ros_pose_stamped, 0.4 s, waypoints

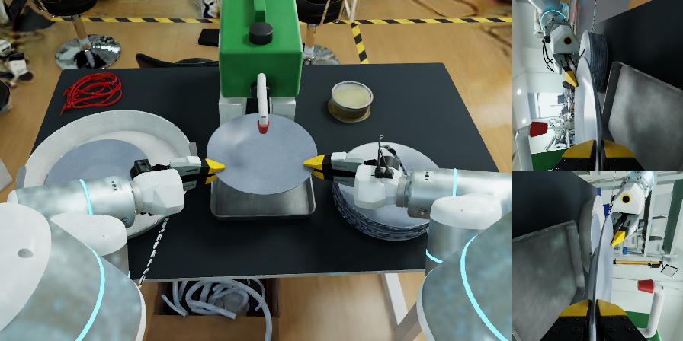R 655 -99 123, 32 91 -25, 8 23 97, 3. L 643 96 126, 43 -85 -31, -15 27 -95, 4. Camera 57 38 845, 63 -2 -78, -2 -100 1
right_pose: {position: {x: 0.6545, y: -0.0989, z: 0.1233}, orientation: {x: 0.133, y: 0.778, z: 0.605, w: 0.104}}
right_gripper: {position: 0.0031}
left_pose: {position: {x: 0.6430, y: 0.0961, z: 0.1264}, orientation: {x: -0.190, y: 0.786, z: -0.573, w: 0.132}}
left_gripper: {position: 0.0037}

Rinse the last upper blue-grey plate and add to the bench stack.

right_gripper: {position: 0.0000}
left_gripper: {position: 0.0000}
